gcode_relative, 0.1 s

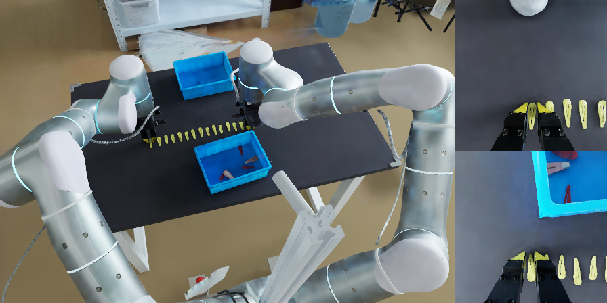R 646 -134 17, 0 0 -100, 2 100 0, 12. L 679 248 13, 0 0 -100, -4 -100 0, 12. Camera -108 146 1091, 52 -13 -85, -25 -97 0

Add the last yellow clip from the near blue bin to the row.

T1 G91 G1 X-0.7 Y-0.7 Z4.6 A0.0 B0.0 C0.0 S12.2
T2 G91 G1 X0.0 Y0.0 Z0.0 A0.0 B0.0 C0.0 S6.6
